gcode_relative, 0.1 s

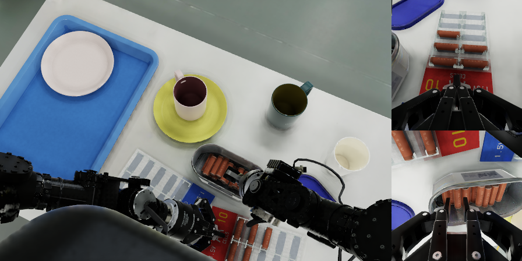R 341 -43 54, 23 18 -96, 6 98 19, 24. L 217 -31 18, 15 -69 -71, -98 -21 0, 0. Camera 112 -23 1000, 30 14 -95, 42 -91 0

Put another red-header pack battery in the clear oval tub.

T1 G91 G1 X-15.8 Y-16.1 Z7.5 A-0.6 B1.8 C2.5 S24.0
